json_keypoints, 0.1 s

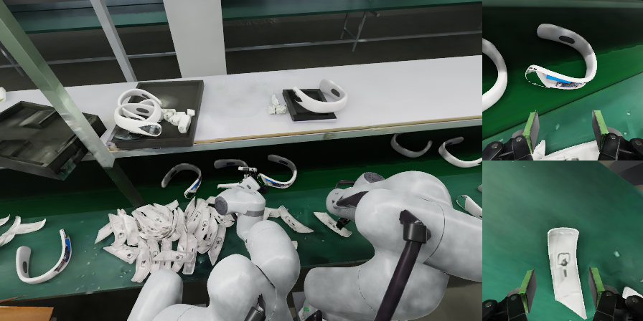R 317 -469 85, -3 -1 -100, -53 85 1, 66. L 525 -110 152, 60 -53 -59, -41 -84 34, 68. Camera -81 21 1073, 64 -4 -76, -10 -99 -3
{"right": {"points": [320.9, -468.0, 204.8, 339.6, -505.7, 84.5, 294.2, -433.1, 85.2]}, "left": {"points": [452.4, -45.4, 223.1, 506.4, -146.5, 166.7, 542.7, -72.5, 137.0]}}

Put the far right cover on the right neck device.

{"right": {"points": [321.1, -467.9, 189.7, 339.8, -505.8, 69.4, 294.2, -432.8, 70.1]}, "left": {"points": [452.1, -46.2, 223.4, 506.1, -147.6, 167.2, 542.3, -73.0, 136.8]}}
